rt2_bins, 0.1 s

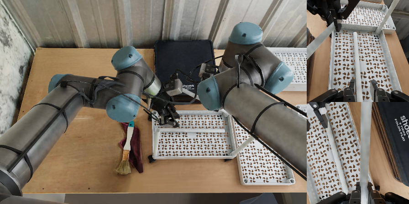R 496 -199 107, -19 4 -98, 92 -33 -19, 13. L 447 -51 107, -23 -49 -84, -97 14 19, 31. Camera 120 52 878, 46 -3 -89, -3 -100 2

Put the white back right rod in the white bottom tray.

0 126 132 126 122 125 133 255 126 132 129 124 128 129 164
